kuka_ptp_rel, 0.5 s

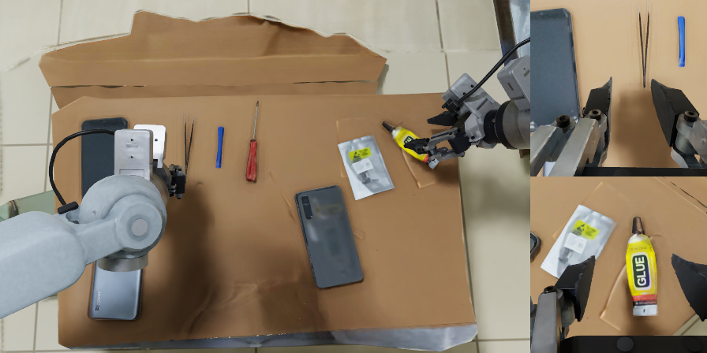R joints 11 25 -66 79 71 -28 -31, 542 -289 59, 32 51 -80, 62 -75 -23, 62. L joints -23 -46 76 -107 -125 16 -55, 528 114 95, 49 -9 -87, -19 -98 0, 31. Camera 118 16 1211, 32 -4 -95, -14 -99 0

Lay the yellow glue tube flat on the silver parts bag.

R: PTP_REL {A1 2.14, A2 0.74, A3 -3.20, A4 3.04, A5 -3.10, A6 -0.08, A7 5.70}
R: GRIP(61.8)
L: PTP_REL {A1 -1.32, A2 4.71, A3 0.19, A4 -2.43, A5 0.72, A6 2.05, A7 1.58}
L: GRIP(30.6)
